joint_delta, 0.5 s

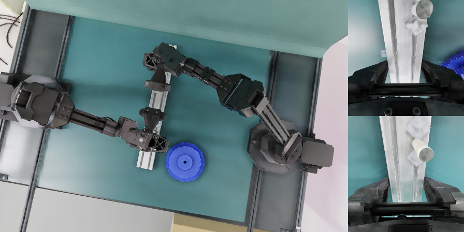R joints -25 45 -23 1 68 -115, 223 12 13, -1 1 -100, 0 100 1, 61. L joints -9 31 1 0 57 -98, -73 14 18, 0 0 -100, 0 -100 0, 61. Camera -68 -87 1115, 10 2 -99, 18 -98 0

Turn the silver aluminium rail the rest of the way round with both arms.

R500508501500491494513 L498511496500500493513
